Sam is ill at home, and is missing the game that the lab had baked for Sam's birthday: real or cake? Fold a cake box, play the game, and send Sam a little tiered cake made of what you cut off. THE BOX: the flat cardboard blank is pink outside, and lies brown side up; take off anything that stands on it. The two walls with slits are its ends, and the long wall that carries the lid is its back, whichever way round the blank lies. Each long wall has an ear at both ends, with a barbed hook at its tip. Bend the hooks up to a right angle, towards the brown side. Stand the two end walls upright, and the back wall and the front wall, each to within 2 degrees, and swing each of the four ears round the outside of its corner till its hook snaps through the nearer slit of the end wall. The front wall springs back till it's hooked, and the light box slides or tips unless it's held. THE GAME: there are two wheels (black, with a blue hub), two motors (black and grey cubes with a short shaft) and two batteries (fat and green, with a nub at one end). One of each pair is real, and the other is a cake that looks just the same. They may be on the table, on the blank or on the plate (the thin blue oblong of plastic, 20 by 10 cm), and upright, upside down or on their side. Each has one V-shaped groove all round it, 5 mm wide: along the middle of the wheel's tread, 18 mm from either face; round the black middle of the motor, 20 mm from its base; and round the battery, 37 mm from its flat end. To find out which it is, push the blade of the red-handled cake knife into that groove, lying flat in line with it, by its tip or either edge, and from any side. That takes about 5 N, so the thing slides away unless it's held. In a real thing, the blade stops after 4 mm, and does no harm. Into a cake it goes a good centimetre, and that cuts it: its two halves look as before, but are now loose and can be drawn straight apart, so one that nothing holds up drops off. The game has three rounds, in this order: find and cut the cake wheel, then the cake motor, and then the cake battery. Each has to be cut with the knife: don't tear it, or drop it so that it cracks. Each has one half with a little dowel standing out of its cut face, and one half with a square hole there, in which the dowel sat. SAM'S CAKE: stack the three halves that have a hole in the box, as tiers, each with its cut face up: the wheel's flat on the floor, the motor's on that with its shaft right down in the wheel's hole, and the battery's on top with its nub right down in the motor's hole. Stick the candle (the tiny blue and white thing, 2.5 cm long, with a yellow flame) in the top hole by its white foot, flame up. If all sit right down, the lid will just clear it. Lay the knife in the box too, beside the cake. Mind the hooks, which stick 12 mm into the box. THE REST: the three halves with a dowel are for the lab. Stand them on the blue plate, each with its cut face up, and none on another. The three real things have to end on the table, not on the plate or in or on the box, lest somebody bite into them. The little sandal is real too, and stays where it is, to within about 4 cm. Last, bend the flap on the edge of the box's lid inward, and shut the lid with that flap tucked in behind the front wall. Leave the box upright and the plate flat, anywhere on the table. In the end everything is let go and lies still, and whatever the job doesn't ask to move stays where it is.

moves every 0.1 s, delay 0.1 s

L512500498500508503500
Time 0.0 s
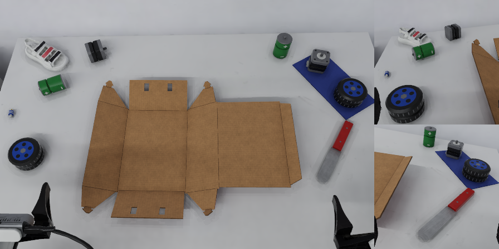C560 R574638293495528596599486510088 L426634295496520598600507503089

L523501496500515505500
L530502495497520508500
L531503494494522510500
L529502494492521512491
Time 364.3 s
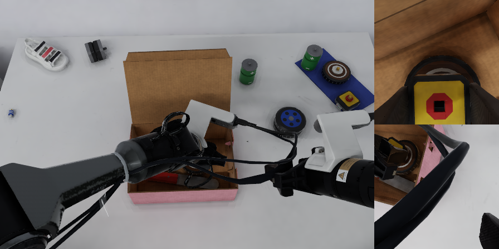C560 R540630302463581545592527527062 L502662324512592537595500467043

R510501517515491487500 L502498501
R508499517513494490500 L501499501
R507498516513494490500 L501499500
R508498516513493489500 L501499500
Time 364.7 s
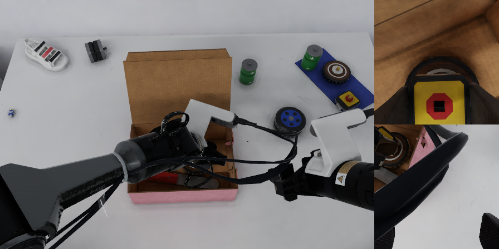C560 R542632302467582546592517536062 L502662324513592537595500467043

R509500517513492488500 L501499501
R508500517513491488500
R506498517512494491500
R504496516511496494500
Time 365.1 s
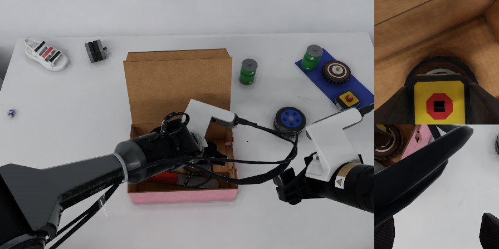C560 R544634302470583547590508543062 L502661324513592537595500467043

R503495516510498496500
R502495515509498497500
R502494515509498497500
R501494515509498497500
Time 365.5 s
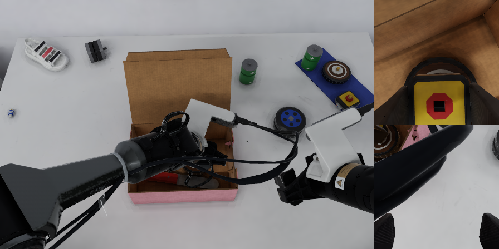C560 R544634303471583548589505544062 L502661324513592538595500467043

R501495513508499497500
R501497510506499498500
R501498506503500499500
R500499503
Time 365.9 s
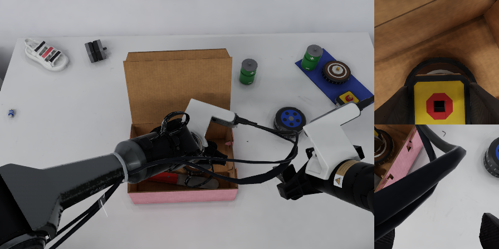C560 R544633306472580553588500547062 L502661324513592538595500467043

hold
hold
hold
hold
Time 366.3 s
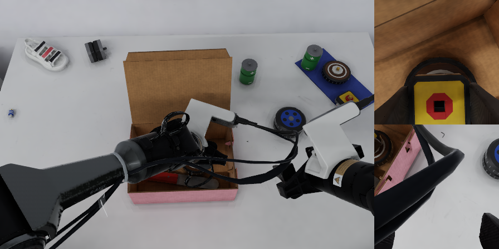C560 R544633306473580553589499546062 L502661324513592538595500467043

L499501498
L498501496
L498501496
L498502496
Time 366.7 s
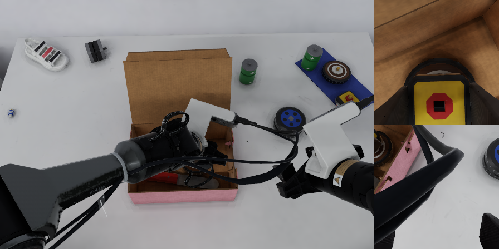C560 R544633306473580553589499546062 L502661324513592538595500467043

L498504497
L498505497
L498506496
L498508496
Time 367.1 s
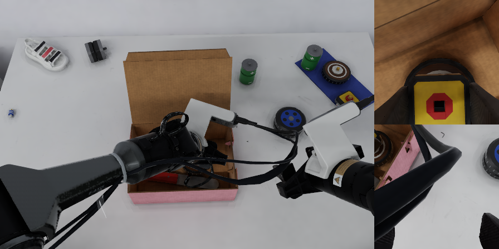C560 R544633306473580553589499546062 L502661324514591538595499467043

L498509497
L499510498
L500511498
L500513498
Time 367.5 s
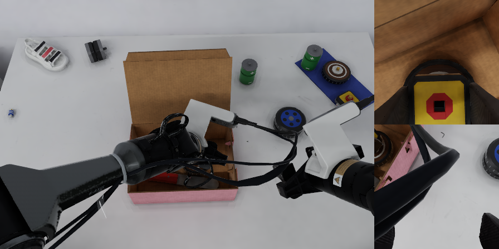C560 R544633306473580553589499546062 L502662324514591539595499467043

L500513498
L500513499
L499511498
L499510497
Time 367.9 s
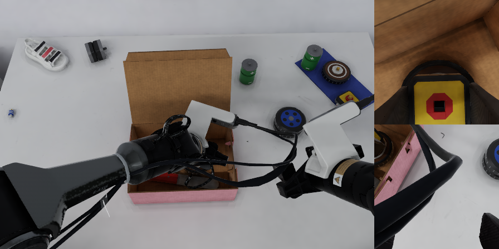C560 R544633306473580553589499546062 L503663324514591539595499467043

L499510497
L498510497
L498510497
L498510497
L498510497
L498509497
L497501495
L495493493
L495494493
L495494494
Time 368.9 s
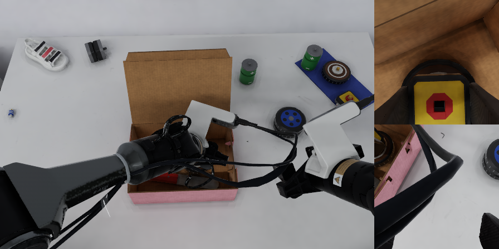C560 R544633306473580553589499546062 L503663324514591539595499467043

L497496495
L498498495
L498499496
L498500496
L498502497
L499504497
L499505498
L500507498
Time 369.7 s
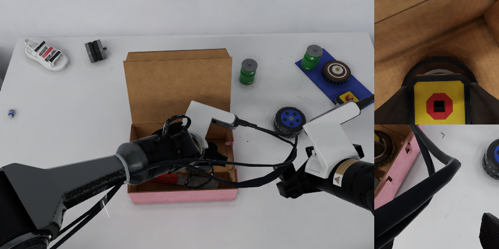C560 R544633306473580553589499546062 L503663324514591539594500467043

L500508498
L500507499
L500504499
L499502499
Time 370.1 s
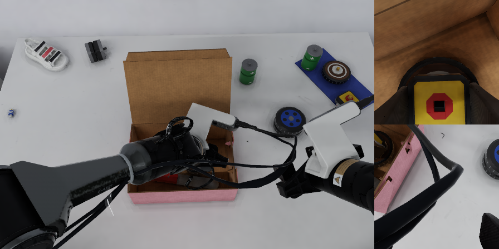C560 R544633306473580553589499546062 L503665324513592538595500468043

L499502498
L499502498
L499502498
L499502498
L499502498
L499502498
R506502512501499501500 L499500499
R512504525502498502500 L498499499
R515505535504496502500 L498498499
R515504538505495503500 L498497499
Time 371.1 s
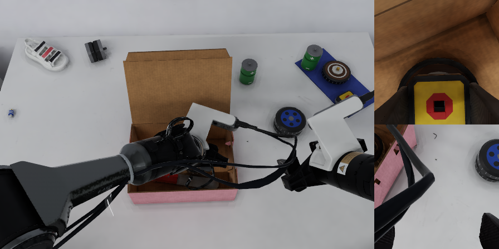C560 R548635311473580553588499547062 L503665324513591538595500468043

R515503540506495503500 L498497498
R510500529505496503500 L498497498
R510500529505496504500 L498497499499500500515
R512501531504496504500 L498497499499500500515
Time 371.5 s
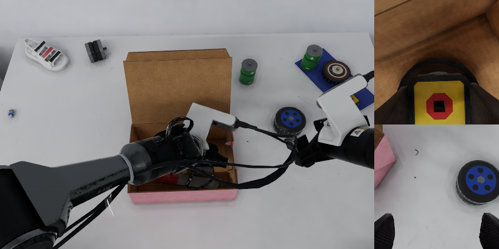C560 R553637323468577555586499551062 L503665324513591538595500467043

R514502536504495504500 L498497499499500500513
R508499525503496505500 L498496500
R506498524503496506500 L498496500
R505498527503495507500 L498497500
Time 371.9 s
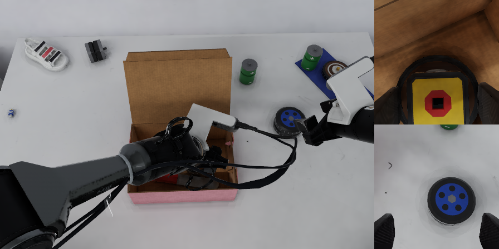C560 R559639334466575557584497554062 L503665324514592537594499467057

R507499532504494507500 L498498500
R501496521503494507500
R500494521503493508500
R501492525504493509500
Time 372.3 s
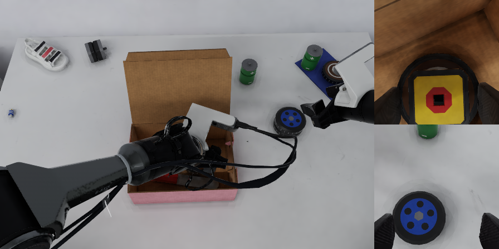C560 R565643345465573558583496556062 L503665323514592537594499467057

R503492531504492509500
R498489520504494509500
R497487520504493509500 L500493499
R498486524505492510500 L499486497
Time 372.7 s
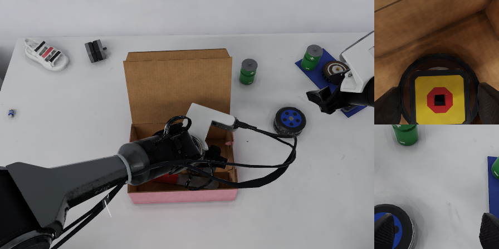C560 R570646356461572558581496559062 L502664323513592537594500467057

R501485531506492510500 L499481496
R496482520505493510500 L501484498
R496480520506493510500 L501484498
R497478524507492510500 L501482497
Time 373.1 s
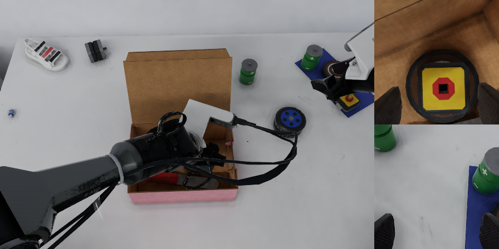C560 R575650366458570558579497562062 L501660322513592537595500468057

R500477530508491510500 L501480496
R496475520506493510500 L502484497
R494473517506493510500 L503491498
R492471515506493510500 L504497499
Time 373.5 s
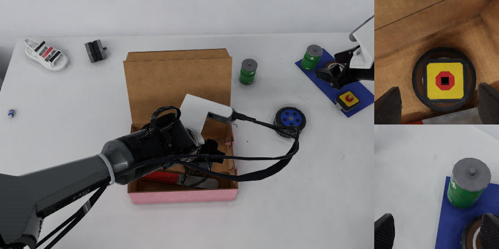C560 R580653376454567558577497564062 L500654322513592537595500468057

R492470515506493509500 L505499499
R492469511506493509500 L505499500
R490467506505494509500 L504499500
R489465503505494509500 L502500500
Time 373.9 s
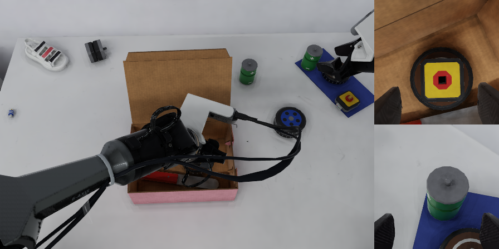C560 R582655383451565558575497566062 L501654321513592537595499468057

R489464502505494508500
R488463502505494508500
R488463501505495508500
R488462501505495508500
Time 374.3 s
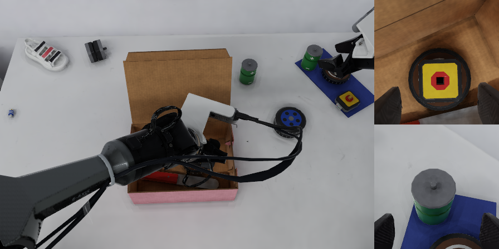C560 R584656387450564558574498567062 L501653321514592537595499467057

R488462501506495508500
R488461499506495508500
R487461496505495508500
R485459494505495508500
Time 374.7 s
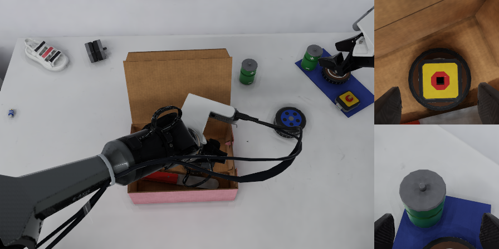C560 R585657389449564558574498568062 L501654321514592537595499467057

R485458494505495508500
R485458494505495508500
R485458494505495508500
R487462495505496507500
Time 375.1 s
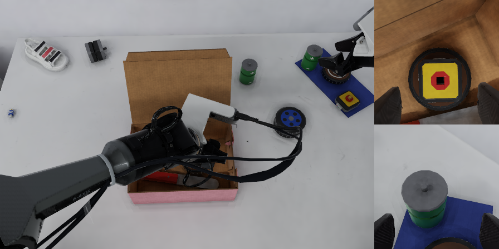C560 R584656388447563557573499569062 L501654321514592537595499467057

R489468497505497505500
R493480498503498503500
R496493498
R498500499
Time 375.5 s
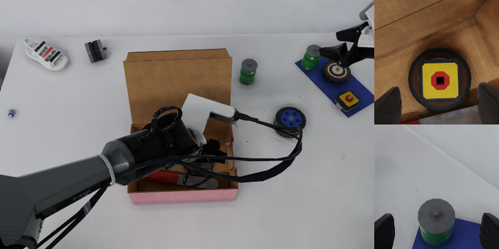C560 R581647388443558558571500570062 L501654321514592537595499467057

R500502499
hold
hold
hold
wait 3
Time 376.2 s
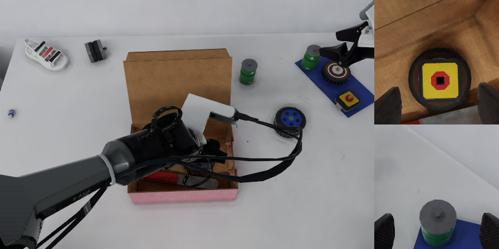C560 R581647388442557558571500571062 L501654321513592537595499467057

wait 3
R496508505
R493516509
R493515508
R492518510
R492517511
R492516512
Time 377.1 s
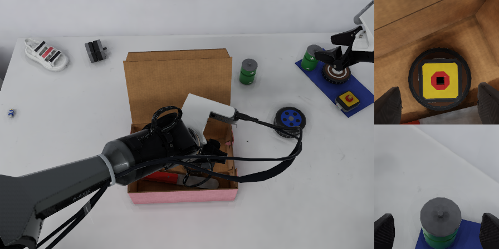C560 R579651389441557557570501571062 L501654321513592537595499467057

R495512510
R496509509
R496508508
R495508508
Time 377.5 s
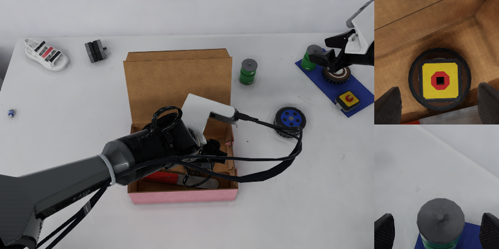C560 R578655390442557557571501571062 L501654321513592537595499467057

R494509508
R494509508
R495509508
R496506507
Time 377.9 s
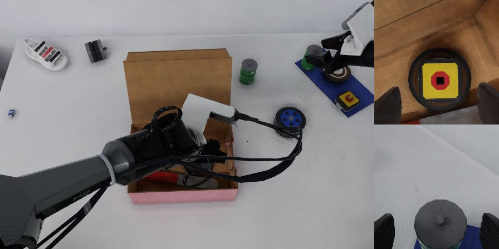C560 R577658391442557557571501571062 L501654321513592537595499467057

R497504506
R498502505
R498501505
R498500504
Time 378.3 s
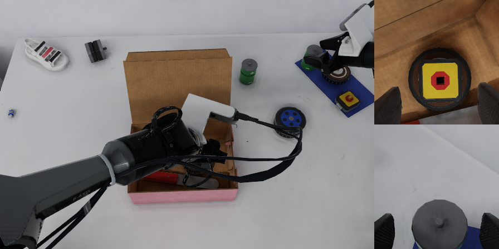C560 R577659392442557557571501571062 L501654321513592537595499467057

R498501504
R498501503
R499501502
hold
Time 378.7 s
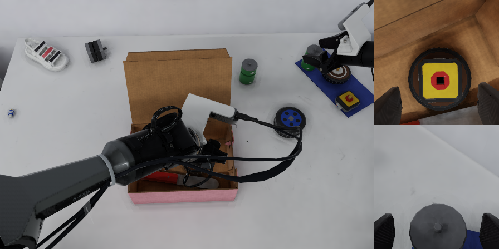C560 R576659393442557558571500571062 L501654321513592537595499467057

hold
hold
hold
R500500500500500500460 L498488499501501495500
R500500500500500500460 L497475497503503489500
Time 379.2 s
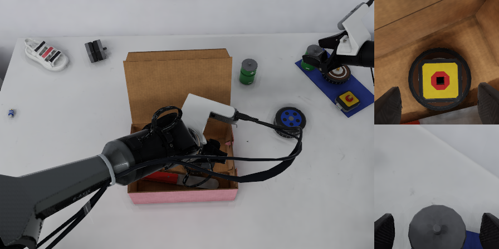C560 R576659393442557558571500571056 L501654321514592537594499467057

R500500500500500500460 L495463495504504482500
R500500500500500500463 L494457494505504479500
R500500500500500500463 L496469497504502484500
R500500500500500500463 L498469496504502483500
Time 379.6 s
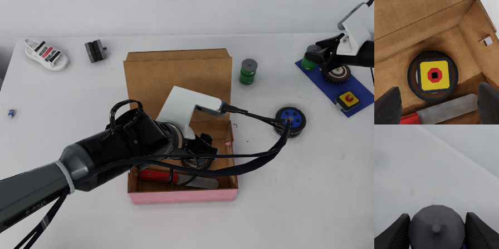C560 R576659393442557558571500571038 L499643319529587540592486463057

L497465497504502481500
L499472498503502484500
R500493500 L499468499504502482500
R500487499 L498464498504502480500
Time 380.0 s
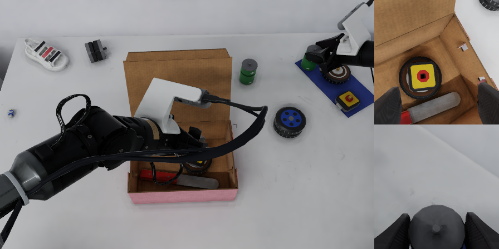C560 R576659393442557558571500571038 L498633317544580540587473459057

R500488499 L500471499504501483500
R499484499 L500466500505501482500
R499477498 L498463500504501480500
R498479498 L498470502503500483500
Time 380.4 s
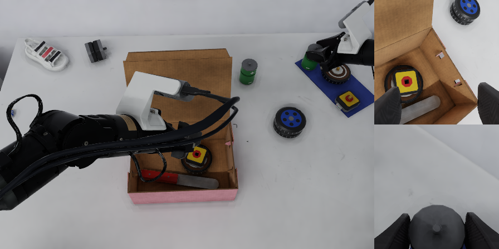C560 R576658394443558558571500570038 L497623315558570541580461454057

R489477489495502505490 L498468500503501482500
R481477481489505510490 L498465497502501480500
R483483482490504509490 L499473497501501484500
R480484479488505511490 L499469496500501482500
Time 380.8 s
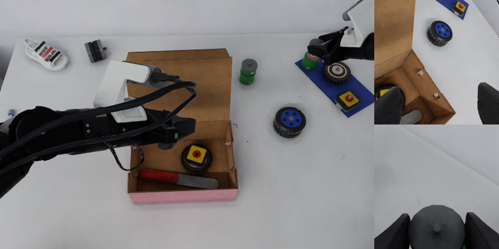C560 R574652392443558558574507567038 L495612315570557543571450449057

R477484475486505512490 L498466496500502480500
R482487479488505510490 L500473496499502483500
R481485478487505511490 L500468495500503481500
R478484475486506513490 L499463494499504478500
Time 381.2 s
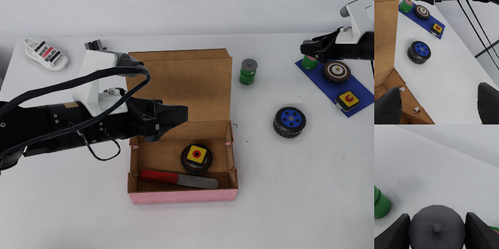C560 R568647386440558555577523560038 L493602314579544543561443446057

R482489479488505511490 L500470495498503481500
R480488477486505512490 L502472495498503482500
R477485474485506513490 L502474495498503483500
R473482470482508516490 L503481497497503486500
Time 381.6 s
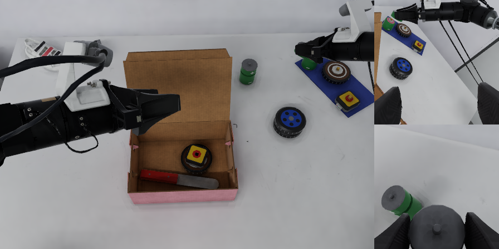C560 R563642380437558552577539550038 L492594313585531543552437442057

R471481469481508517490 L504487497496503489500
R471481469480508518490 L505492499496502491500
R471482469480508518490 L505494499496502492500
R471483469480509518490 L505494499496502492500
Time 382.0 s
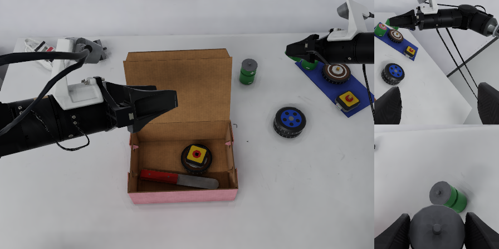C560 R554635371433557547574559533038 L491591312586527543549436441057

R471483469480509518490 L505494499495502492500
R471484469479509518490 L504495500496501493500
R472484469479509518490 L503497501496501494500
R472485470479509518490 L502499502497500496500
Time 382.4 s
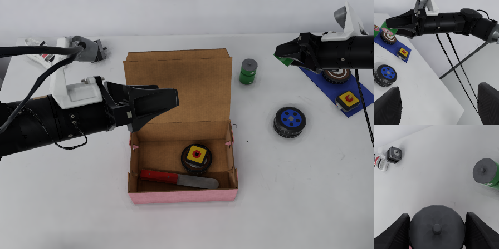C560 R545628362429554545564575512038 L492590312588523541545432442057

R472485470479509518490
R472485470479508518490
R472486471479508518490
R472487471479509518490
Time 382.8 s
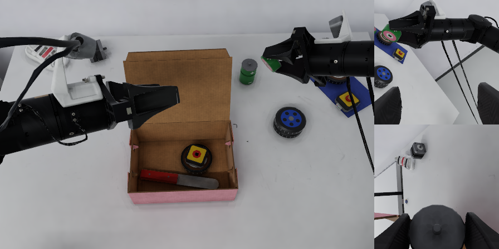C560 R536620353424549543550586490038 L492590312589522541543430443057

R473487472478509518490
R474487473478510518490
R475488475478510517490
R475489476478510517490
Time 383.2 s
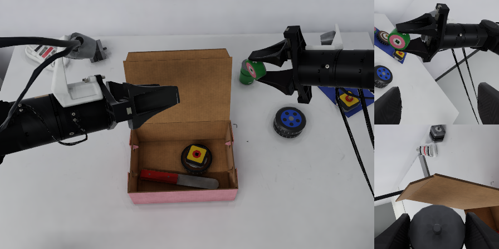C560 R527613343420543541532589468038 L492590312589522541543430443057

R475490477478510517490
R475490478478510517490
R475490478478511516490
R476490479478511516490
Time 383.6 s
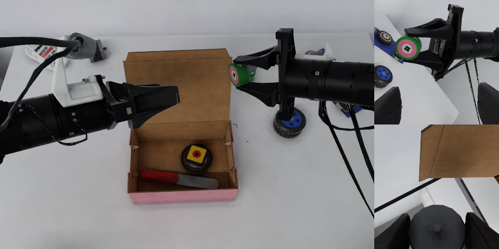C560 R518605333417537542512585449038 L492590312589522541543430443057

R476491479477511516490
R476492480477510516490
R478494482478510515490
R485500491483508510490
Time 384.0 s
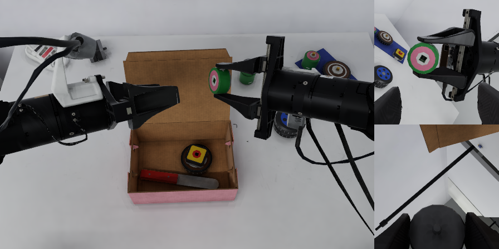C560 R510598324415530544491573433038 L492590312589522541543430443057

R488503494485507508490
R489504496486507506490
R489505497487507506490
R490506499488506505490
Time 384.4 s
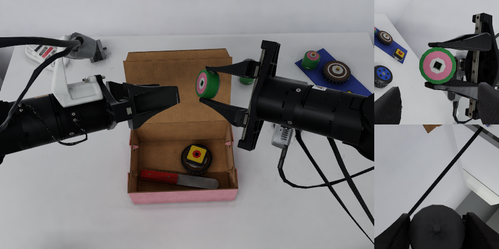C560 R505593319415526546478562425038 L492590312589522541543430443057

R493510501491505502490
R494511503492504501490
R495511504493504501490
R495511504493504500490
